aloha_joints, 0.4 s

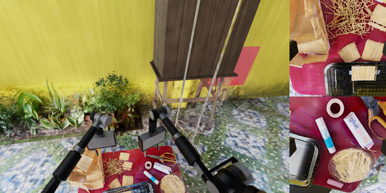R joints 151 -109 -106 -34 5 96 -5, 644 -40 194, 1 0 -100, 50 -87 1, 82. L joints -118 -103 113 -78 0 108 -36, 634 237 193, 1 0 -100, 18 -98 0, 82. Torso joints 479. Base. Head 0 34. Camera 138 0 925, 83 0 -55, 0 -100 0
[-2.058, -1.795, 1.972, -1.355, 0.001, 1.881, -0.636, 1.00, 2.636, -1.895, -1.856, -0.587, 0.093, 1.667, -0.096, 1.00, 0.479, 0.000, 0.000, 0.000, 0.000, 0.588]

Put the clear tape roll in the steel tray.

[-2.058, -1.795, 1.972, -1.355, 0.002, 1.881, -0.636, 1.00, 2.636, -1.895, -1.856, -0.587, 0.093, 1.667, -0.096, 1.00, 0.479, 0.020, 0.000, -0.005, 0.000, 0.588]
